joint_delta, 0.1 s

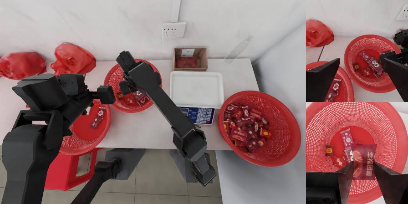R joints 38 131 132 -70 6 19, 422 80 164, 34 14 -93, 31 -95 -3, 34. L joints 0 69 75 -45 -1 -1, 350 232 297, 77 1 -64, 2 -100 1, 86. Camera 183 -12 660, 28 5 -96, 2 -100 -5

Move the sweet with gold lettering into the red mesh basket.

R502513493509492467493
